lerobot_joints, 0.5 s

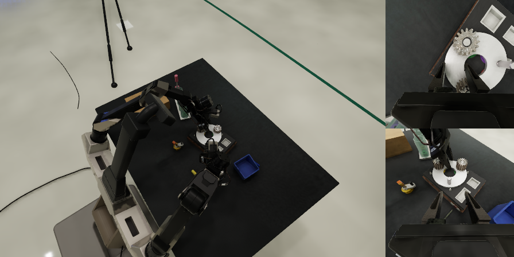R joints 20 87 -40 -40 23 -28, 389 -121 109, 52 72 -46, 82 -58 1, 54. L joints -37 127 -129 35 5 16, 490 19 55, 39 -38 -84, -69 -72 1, 46. Camera 47 -473 1038, 30 46 -84, 83 -56 -1
{"right_j1.pos": 19.5, "right_j2.pos": 87.5, "right_j3.pos": -40.3, "right_j4.pos": -40.3, "right_j5.pos": 23.2, "right_j6.pos": -28.5, "right_grip.pos": 54, "left_j1.pos": -37.0, "left_j2.pos": 126.8, "left_j3.pos": -128.5, "left_j4.pos": 34.7, "left_j5.pos": 4.8, "left_j6.pos": 16.5, "left_grip.pos": 45}

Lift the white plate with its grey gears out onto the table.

{"right_j1.pos": 19.5, "right_j2.pos": 87.5, "right_j3.pos": -40.3, "right_j4.pos": -40.3, "right_j5.pos": 23.2, "right_j6.pos": -28.5, "right_grip.pos": 54, "left_j1.pos": -39.1, "left_j2.pos": 111.7, "left_j3.pos": -102.7, "left_j4.pos": 20.7, "left_j5.pos": 5.0, "left_j6.pos": 17.8, "left_grip.pos": 2}
